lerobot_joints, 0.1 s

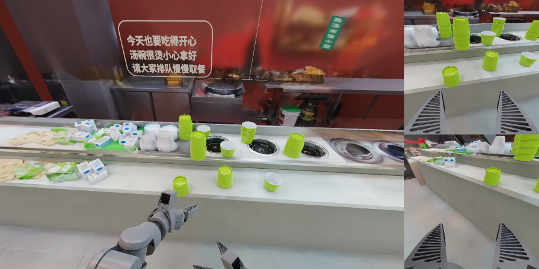R joints -86 -17 -18 -103 -5 -5 16, 351 -3 -38, 63 55 -55, 65 -76 -2, 119. L joints 80 7 11 -135 0 51 -4, 490 100 108, 77 -23 -59, -27 -96 3, 119. Base. Camera 59 23 734, 84 -1 -54, -1 -100 0
{"right_j1.pos": -86.3, "right_j2.pos": -17.3, "right_j3.pos": -17.7, "right_j4.pos": -103.0, "right_j5.pos": -5.2, "right_j6.pos": -5.4, "right_j7.pos": 16.1, "right_grip.pos": 99, "left_j1.pos": 79.6, "left_j2.pos": 6.7, "left_j3.pos": 11.1, "left_j4.pos": -134.8, "left_j5.pos": 0.5, "left_j6.pos": 50.8, "left_j7.pos": -3.7, "left_grip.pos": 99, "forward.pos": 0.0, "left.pos": 0.0, "turn_left.pos": 0.0}

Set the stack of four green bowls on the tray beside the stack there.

{"right_j1.pos": -86.0, "right_j2.pos": -17.8, "right_j3.pos": -20.7, "right_j4.pos": -102.6, "right_j5.pos": -7.5, "right_j6.pos": -2.0, "right_j7.pos": 16.3, "right_grip.pos": 99, "left_j1.pos": 80.0, "left_j2.pos": 8.4, "left_j3.pos": 13.4, "left_j4.pos": -138.2, "left_j5.pos": 1.4, "left_j6.pos": 48.6, "left_j7.pos": -4.2, "left_grip.pos": 99, "forward.pos": 0.0, "left.pos": 0.0, "turn_left.pos": 0.0}
